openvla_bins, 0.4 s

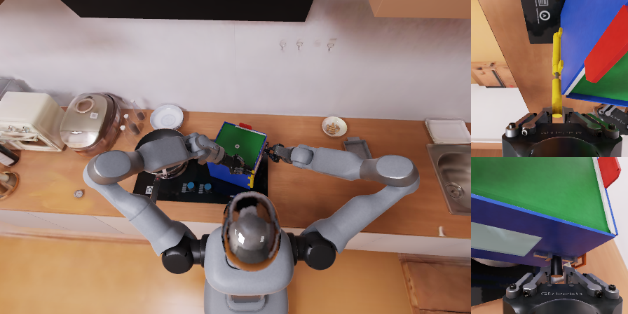R 169 -31 1308, -38 -12 92, 33 -94 1, 18. L 75 71 1137, 78 39 49, 11 -86 50, 15. Camera 1257, -2 -49 -87

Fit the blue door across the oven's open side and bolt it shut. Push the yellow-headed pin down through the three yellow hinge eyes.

128 128 128 128 128 128 0 129 130 132 128 128 128 0
